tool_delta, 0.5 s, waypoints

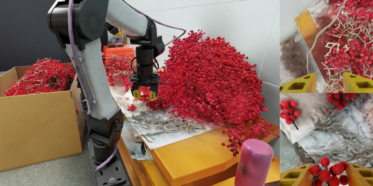R 18 271 623, 2 99 14, 98 0 -20, 38. L -124 78 1184, 58 79 18, -12 30 -95, 30. Camera 368, 0 37 93, 100 1 0

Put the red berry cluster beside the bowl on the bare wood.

R344624485491503553484 L498497503500500500499
